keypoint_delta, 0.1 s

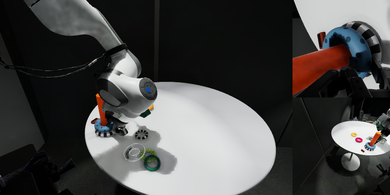R -166 462 583, -50 74 45, 55 67 -50, 29. Camera 508, -1 47 88, 100 1 0

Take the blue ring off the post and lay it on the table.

R495453493517519485485481513
